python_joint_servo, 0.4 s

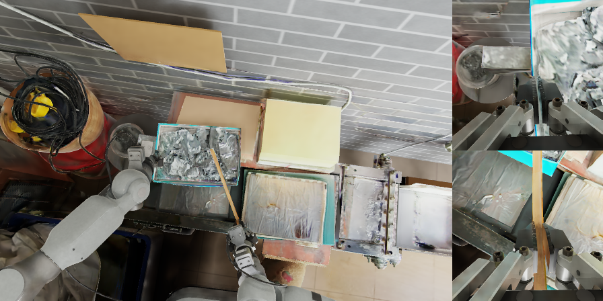R joints -18 55 -47 120 95 -39 72, 438 5 138, 57 17 -80, 48 -86 15, 11. L joints -14 -39 70 -82 -120 26 -38, 631 320 95, 46 4 -89, 10 -100 0, 2. Camera 459 47 1253, 18 3 -98, 14 -99 0
right.servo_j([-0.308, 0.955, -0.813, 2.091, 1.662, -0.683, 1.254])
right.gripper.move(0.011)
left.servo_j([-0.239, -0.679, 1.220, -1.425, -2.093, 0.461, -0.668])
left.gripper.move(0.002)

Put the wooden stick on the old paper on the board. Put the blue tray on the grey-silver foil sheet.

right.servo_j([-0.131, 0.986, -0.922, 1.936, 1.621, -0.723, 1.045])
right.gripper.move(0.000)
left.servo_j([-0.235, -0.607, 1.234, -1.538, -2.072, 0.445, -0.678])
left.gripper.move(0.000)
